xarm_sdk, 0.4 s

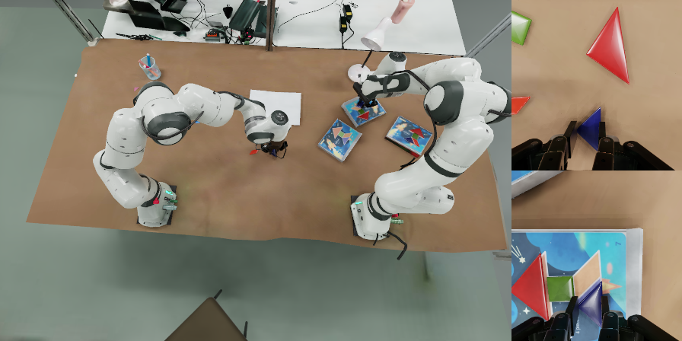R 576 -529 40, 0 0 -100, 86 51 0, 28. L 270 -43 19, 0 0 -100, 23 -97 0, 28. Camera -209 18 1172, 31 2 -95, 6 -100 0
right.set_servo_cartesian([575.7, -528.6, 39.9, -179.8, -0.1, 120.6])
right.set_gripper_position(267)
left.set_servo_cartesian([270.4, -43.1, 18.5, -179.9, -0.2, 13.2])
left.set_gripper_position(267)

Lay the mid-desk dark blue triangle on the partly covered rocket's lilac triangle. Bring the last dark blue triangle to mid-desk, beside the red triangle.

right.set_servo_cartesian([575.2, -527.6, 38.8, -180.0, 0.0, 120.5])
right.set_gripper_position(5)
left.set_servo_cartesian([270.3, -44.7, 15.9, -180.0, 0.1, 13.1])
left.set_gripper_position(374)
